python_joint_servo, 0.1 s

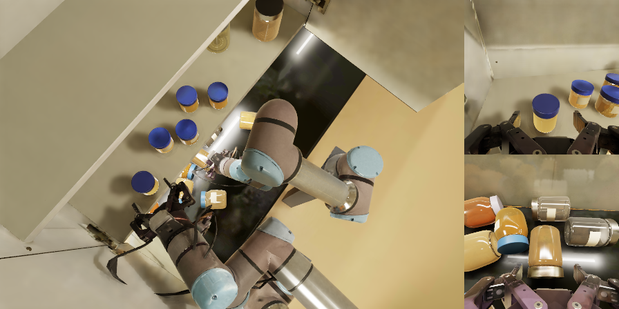R joints 109 -38 131 -212 -99 195, 474 38 95, 50 1 -87, 3 -100 0, 87. L joints 82 -124 127 -153 -95 183, 443 271 692, 84 -20 -50, -23 -97 0, 88. Camera 233 227 1420, 14 -20 -97, -81 -59 0
right.servo_j([1.898, -0.671, 2.282, -3.692, -1.723, 3.411])
right.gripper.move(0.087)
left.servo_j([1.435, -2.171, 2.214, -2.667, -1.654, 3.196])
left.gripper.move(0.088)

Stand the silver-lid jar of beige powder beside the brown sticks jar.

right.servo_j([1.896, -0.612, 2.235, -3.704, -1.723, 3.413])
right.gripper.move(0.088)
